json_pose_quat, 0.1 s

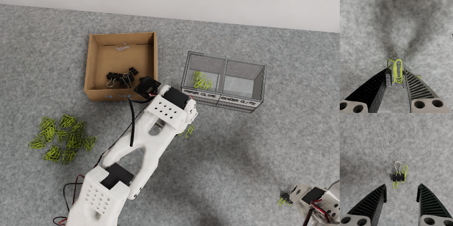R 115 -236 73, 19 -15 -97, -57 -82 2, 36. L 241 -11 26, -1 0 -100, 83 -56 -1, 14. Camera 113 -19 497, 31 6 -95, 10 -99 -3
{"right": {"position": [0.115, -0.236, 0.073], "rotation": [0.045, 0.948, -0.294, 0.116], "gripper": 0.036}, "left": {"position": [0.241, -0.011, 0.026], "rotation": [0.002, -0.883, -0.469, 0.006], "gripper": 0.014}}

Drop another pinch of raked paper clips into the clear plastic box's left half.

{"right": {"rotation": [0.044, 0.948, -0.294, 0.115]}, "left": {"position": [0.246, -0.016, 0.037], "rotation": [-0.006, -0.883, -0.469, 0.000], "gripper": 0.009}}
